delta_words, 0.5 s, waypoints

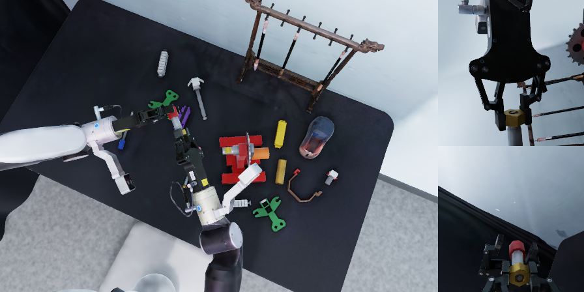R -84 724 204, -34 -19 92, 39 87 32, 23. L -113 712 259, 96 -17 24, 10 96 26, 48. Camera 1029, 0 97 24, 100 0 0

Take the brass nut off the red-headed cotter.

R right 2 tipnear 9 ccw 5 tipleft 25 close 23 L right 0 open 1
